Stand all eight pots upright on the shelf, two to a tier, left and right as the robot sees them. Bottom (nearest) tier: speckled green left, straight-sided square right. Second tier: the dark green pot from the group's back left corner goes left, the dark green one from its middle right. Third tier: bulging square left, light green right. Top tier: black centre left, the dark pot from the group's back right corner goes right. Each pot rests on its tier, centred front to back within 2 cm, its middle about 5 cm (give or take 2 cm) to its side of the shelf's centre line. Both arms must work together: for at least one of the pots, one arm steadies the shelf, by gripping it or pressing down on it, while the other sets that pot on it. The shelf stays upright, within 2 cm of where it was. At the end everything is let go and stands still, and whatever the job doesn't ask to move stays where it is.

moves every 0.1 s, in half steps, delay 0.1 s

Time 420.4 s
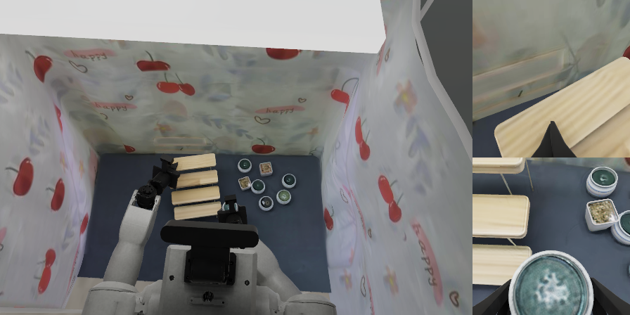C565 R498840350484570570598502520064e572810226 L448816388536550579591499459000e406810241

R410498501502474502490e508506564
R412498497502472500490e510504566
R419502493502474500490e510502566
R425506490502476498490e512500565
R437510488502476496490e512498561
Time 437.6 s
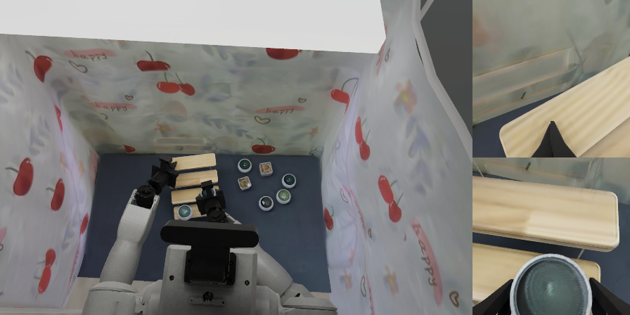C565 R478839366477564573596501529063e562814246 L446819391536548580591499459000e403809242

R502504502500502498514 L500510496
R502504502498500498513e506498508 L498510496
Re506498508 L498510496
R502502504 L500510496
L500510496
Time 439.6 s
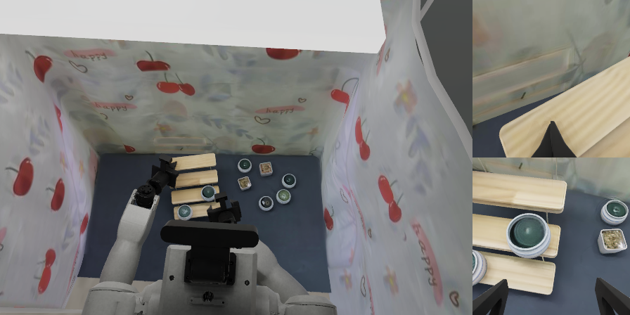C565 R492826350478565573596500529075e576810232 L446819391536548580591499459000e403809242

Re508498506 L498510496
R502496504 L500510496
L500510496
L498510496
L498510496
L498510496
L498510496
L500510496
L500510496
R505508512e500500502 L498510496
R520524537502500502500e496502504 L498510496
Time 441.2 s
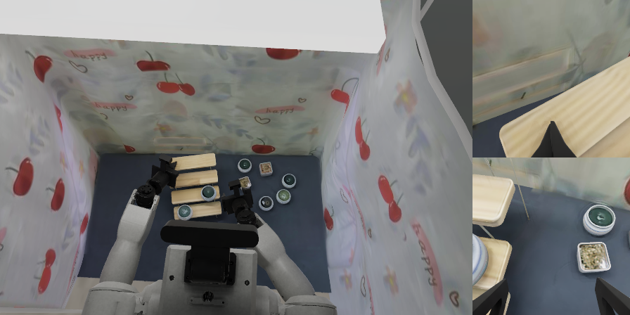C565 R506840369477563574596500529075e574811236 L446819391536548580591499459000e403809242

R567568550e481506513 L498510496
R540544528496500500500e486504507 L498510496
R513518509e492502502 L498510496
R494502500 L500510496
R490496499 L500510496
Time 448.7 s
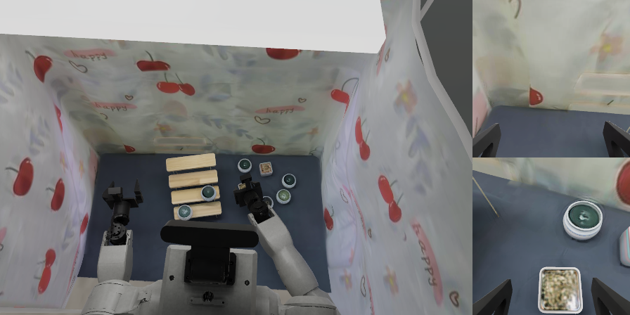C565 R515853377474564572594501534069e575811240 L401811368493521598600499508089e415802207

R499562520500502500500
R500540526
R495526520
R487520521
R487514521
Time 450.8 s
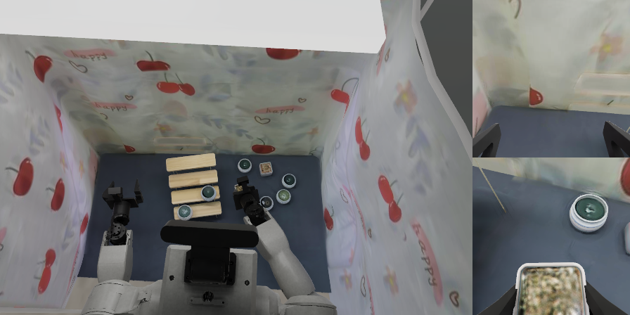C565 R511848372476565572595501531047e572811237 L401811368493521598600499508089e415802207

R495492480
hold
hold
hold
hold
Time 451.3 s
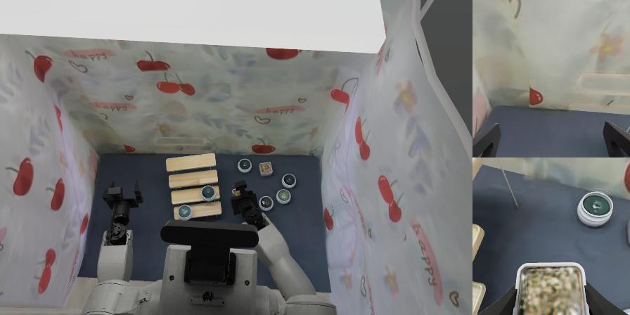C565 R509845367475565572595501532047e574810232 L401811368493521598600499508089e415802207

R470502470500490498490e503498486
R400502398500472498490e503492454
R346496335500456500490e501486424
R354498334496460506490e498486426
R439498418496484502490e498492460
R506494498
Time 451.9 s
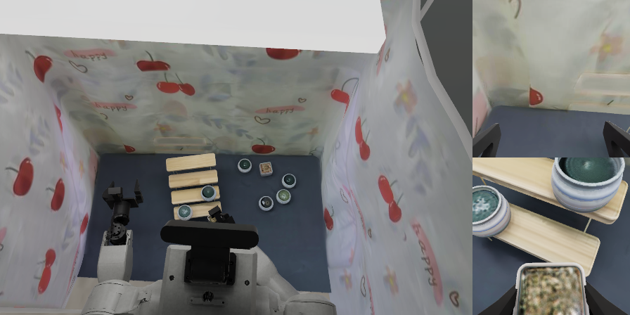C565 R483846339457566561583503555047e574808222 L401811368493521598600499508089e415802207

R522486527508504496490
R503490510
R496496498
R494496496
hold
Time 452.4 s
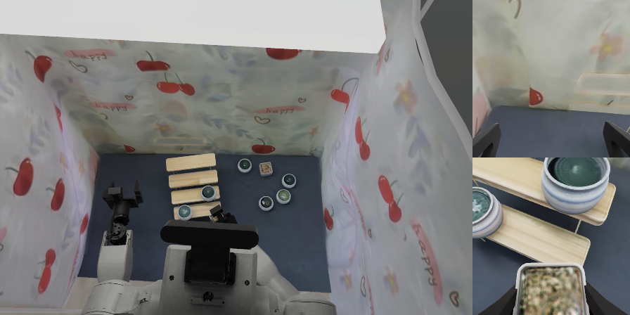C565 R486845342460566564584500554047e575808222 L401811368493521598600499508089e415802207

hold
hold
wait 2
R483514513
R466526526
R460530540
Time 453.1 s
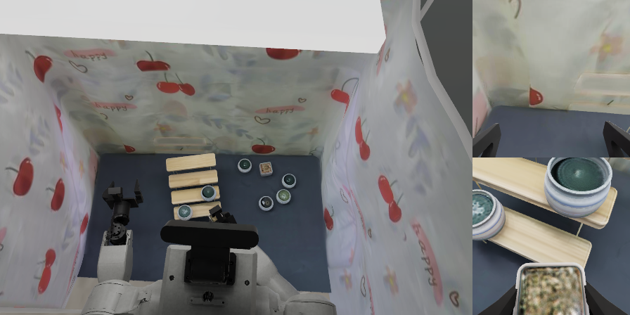C565 R485846343460565564584499554047e574809223 L401811368493521598600499508089e415802207

R461522552
R477512545
R486504535
R495504518
R497504510
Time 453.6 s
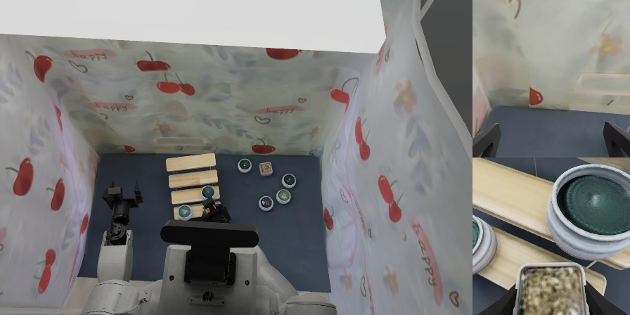C565 R478850352460565565584499554047e567812231 L401811368493521598600499508089e415802207

R498504504498500500516e505500512
R498502504498500500516e507500512
R500504502498500500515
R504504502
R504506500
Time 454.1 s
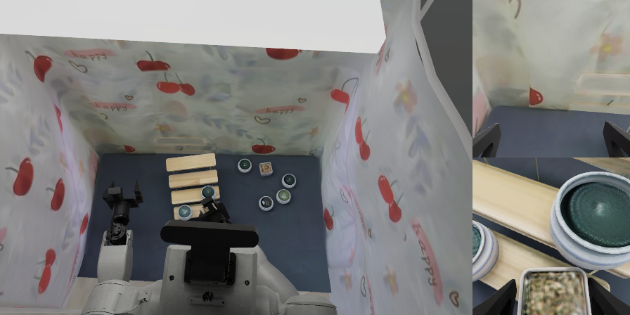C565 R477849353459564564584500554061e567812233 L401811368493521598600499508089e415802207

R504506500
R502504500
R509498489
R517492479
R524474463
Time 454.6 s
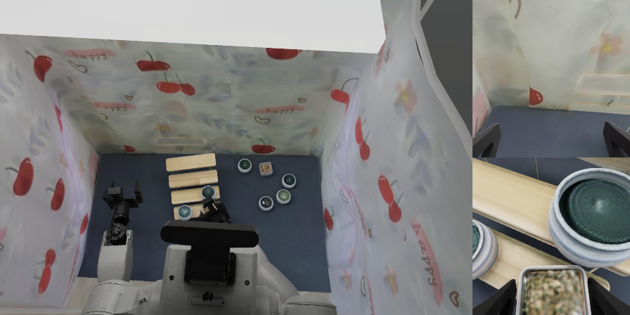C565 R478849352459565564584500554061e567812232 L401811368493521598600499508089e415802207

R525454448
R521442457500500500511
R518442467500500500511
R507466484500500502506e520494495
R504486496e514496505
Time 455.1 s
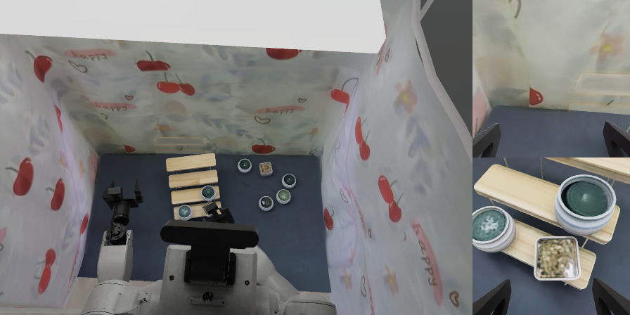C565 R482838343459565564584501554070e573810225 L401811368493521598600499508089e415802207

R504500502
hold
hold
hold
R509504513500502500500e496502504
R539508552502510500500e491506513
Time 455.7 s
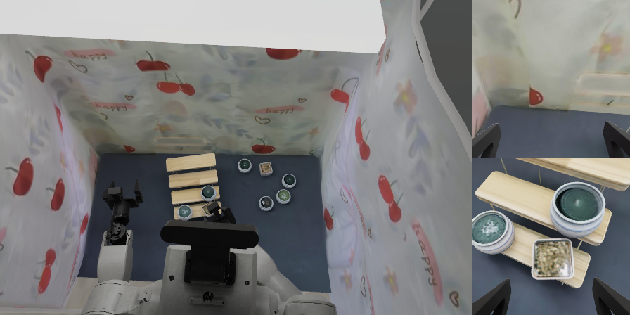C565 R483837343459565564584500554070e575809226 L401811368493521598600499508089e415802207

R578512600506518500500e485508525
R625510645512528499500e482512539
R650506657514532503500e481512545
R665504648512534505500e479512545
R666504628510532505500e479510543
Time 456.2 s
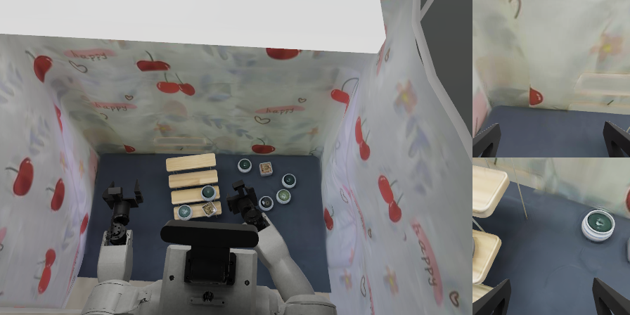C565 R512840372473559576594498535070e572811232 L401811368493521598600499508089e415802207

R650502603508528506500e480508539
R621500573506522506500e484506531
R573500542504512504500e489504519
R519500515e492502508
R490500503
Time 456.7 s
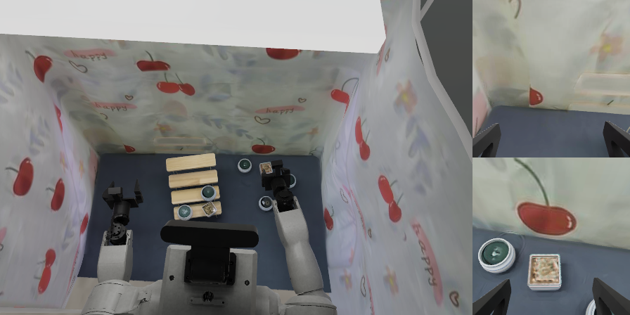C565 R545839393488554584599499515070e570812240 L401811368493521598600499508089e415802207

R490500499
R496500498
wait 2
R495522510
R491546521
R487564525
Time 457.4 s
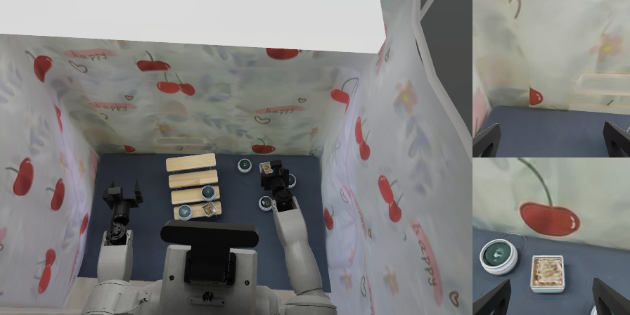C565 R544842394487553584599500515070e568813241 L401811368493521598600499508089e415802207

R490556529
R492552531
R494552530
R492554531
R492556531500498500500
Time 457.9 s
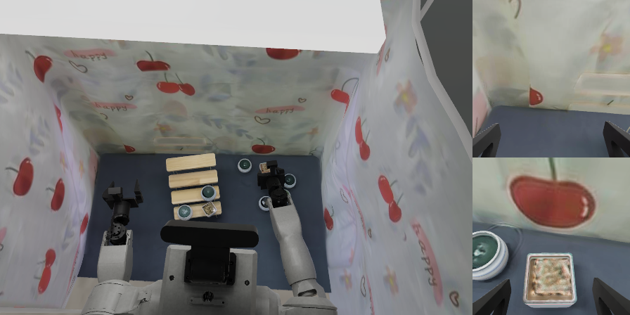C565 R542857400487554583599500515070e565813248 L401811368493521598600499508089e415802207

R495544524
R497532520
R499520514
R495510512
R496504506500498500460
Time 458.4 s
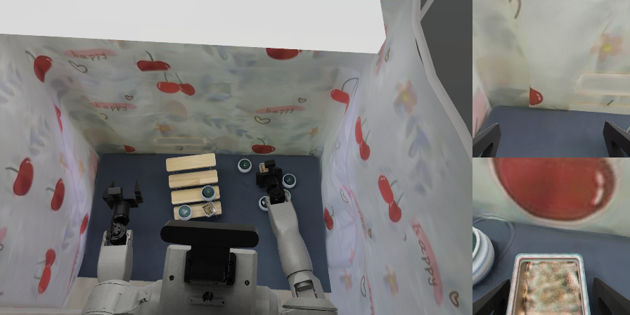C565 R541867405487554583599500516070e563814254 L401811368493521598600499508089e415802207

R498502502500500500460
R500500502500500500460
R500500502500500500460
R500500502500500500460
R500500500500500500460
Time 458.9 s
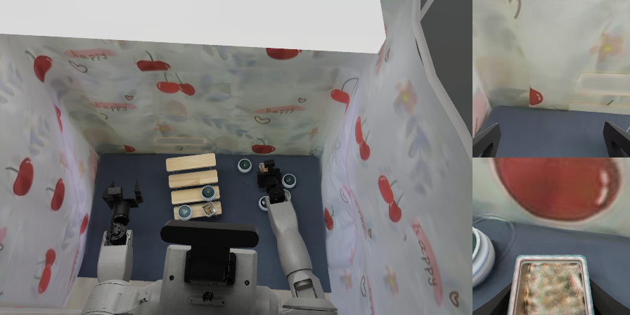C565 R540867405486554583599500517056e563814255 L401811368493521598600499508089e415802207

R500490500
R498480500
R493460490
R487436487
R472422472
R464420460
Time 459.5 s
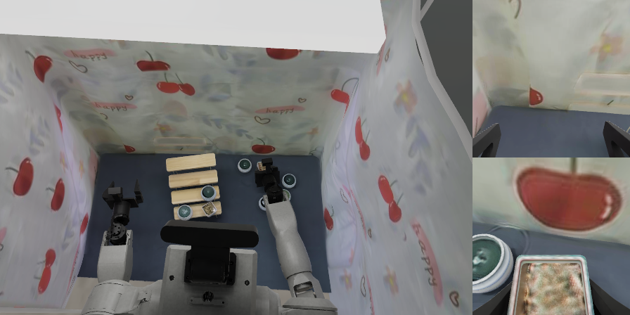C565 R537859403486554583599500517056e562814252 L401811368493521598600499508089e415802207

R455422451
R453428447
R448430443
R442432441
R438436440
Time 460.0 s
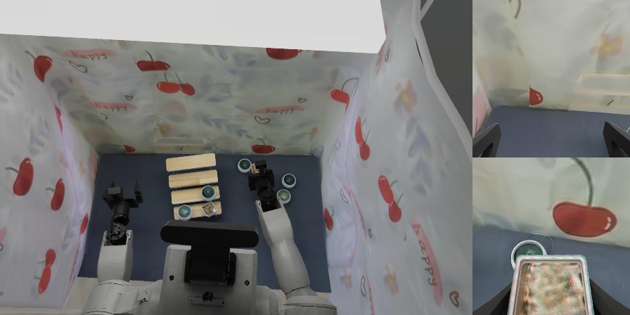C565 R528840392487554583599499516056e560814241 L401811368493521598600499508089e415802207

R440438437
R442438437
R440438437
R464464462
R487486487e502498492
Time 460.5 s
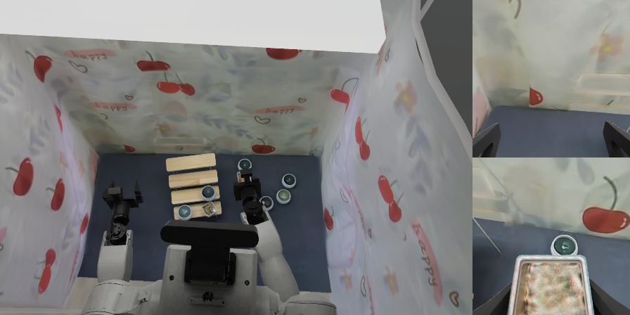C565 R512826377486554583599500517056e554814231 L401811368493521598600499508089e415802207

R504498500e510500501
R510498503
R504496502
R504496502
R504498502
R504498502
hold
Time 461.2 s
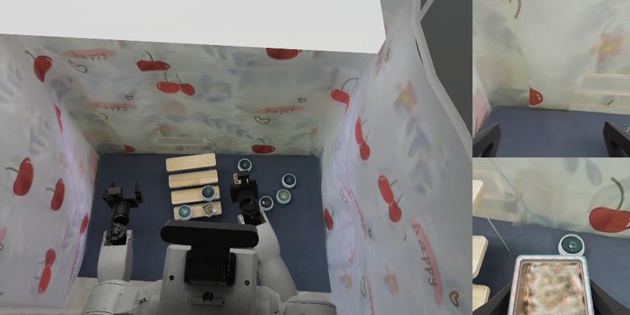C565 R511825376485554583598501517056e553814230 L401811368493521598600499508089e415802207

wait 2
R492500500e500500504
R466496504500496502490e501502514
R434492508502490504490e500504528
R398488506502484506490e499506542
R382486505502484504490e499506552
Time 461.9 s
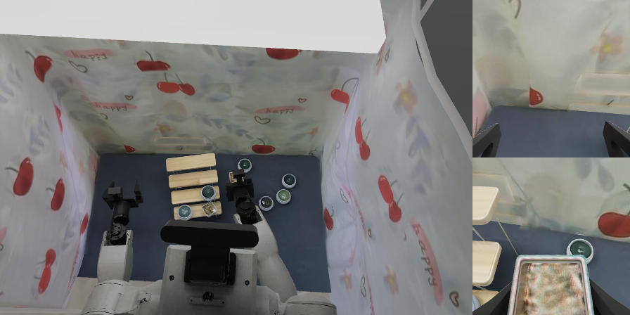C565 R503824377482553583598502521056e554814233 L401811368493521598600499508089e415802207

R376484501502482502490e502504560
R376484497502480502490e504502566
R383488491502480500490e504500566
R393492486502482496490e504500562
R407498482500484496490e503498558
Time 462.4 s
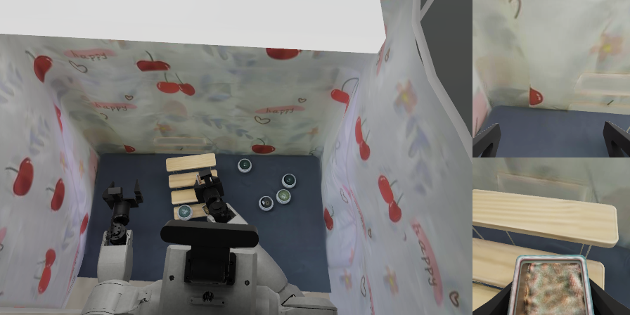C565 R471822374467553579593504537056e554815247 L401811368493521598600499508089e415802207

R425500482500486496490e505496550
R449502487502490494490e504496538
R472502494502494496490e503498522
R488502499e501498510
hold
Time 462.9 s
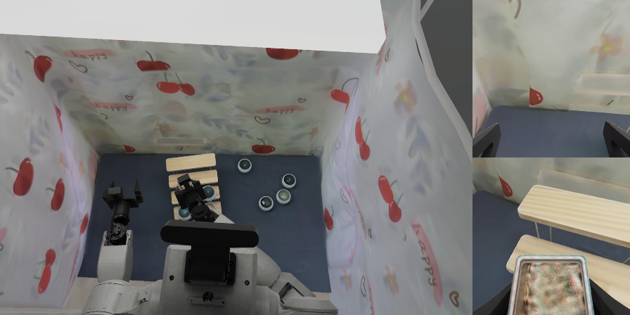C565 R455823369461554575589501546056e554814256 L401811368493521598600499508089e415802207

hold
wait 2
R489506511
R477510523
R474516532
R468510530
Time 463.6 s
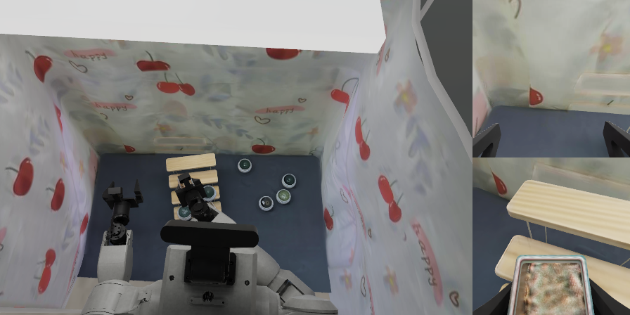C565 R455826373463555575589499545056e554814259 L401811368493521598600499508089e415802207

R475510522
R481510515e498496528
R486510507e505496522
R494508506
R500506502500500500514
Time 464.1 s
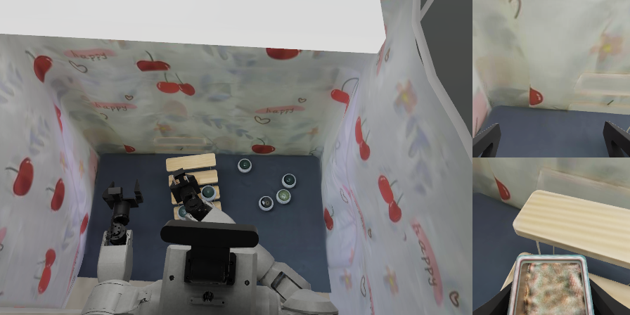C565 R450828377461553575589501546056e551814264 L401811368493521598600499508089e415802207

R500504500500500500512
R500506498498500500511
R500506498
R500504498
R500504498
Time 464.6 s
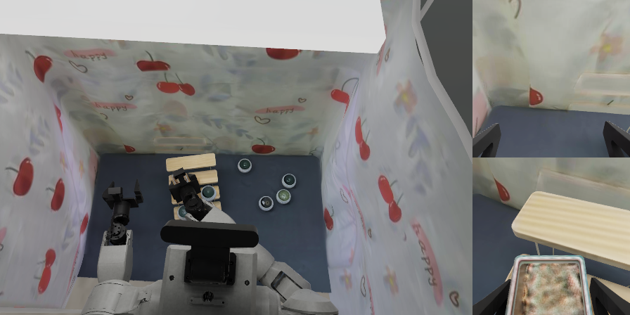C565 R450828377461553575589501545066e551814264 L401811368493521598600499508089e415802207

R498502498
R503494488
R511486479
R522470461
R531454448e543500475
R539440442502500498511e550498473
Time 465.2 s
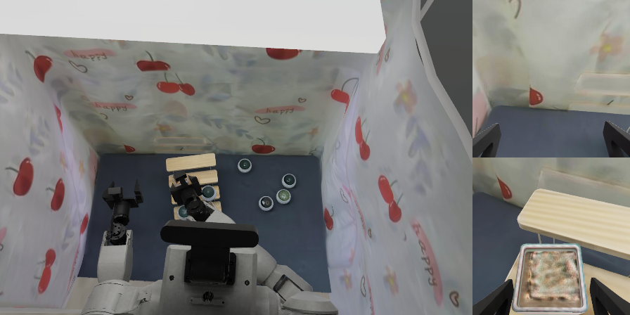C565 R452824372461554575589502545066e553814262 L401811368493521598600499508089e415802207

R547434443502500498511
R526458462500500500507
R507490480
R502506496
hold
